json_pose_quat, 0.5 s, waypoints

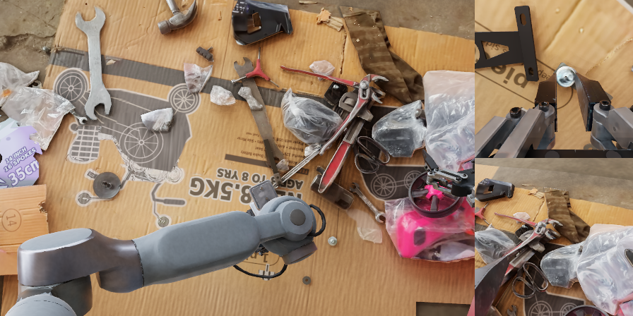R 418 -322 250, 78 22 -58, 26 -96 -2, 101. L 248 -22 23, 0 3 -100, 50 -87 -2, 17. Camera 126 42 1218, 24 2 -97, 6 -100 0
{"right": {"position": [0.418, -0.322, 0.250], "rotation": [0.069, -0.882, -0.113, -0.451], "gripper": 0.101}, "left": {"position": [0.248, -0.022, 0.023], "rotation": [0.012, -0.966, -0.258, -0.004], "gripper": 0.017}}

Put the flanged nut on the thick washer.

{"left": {"position": [0.247, -0.024, 0.022], "rotation": [0.011, -0.967, -0.256, -0.003], "gripper": 0.052}}
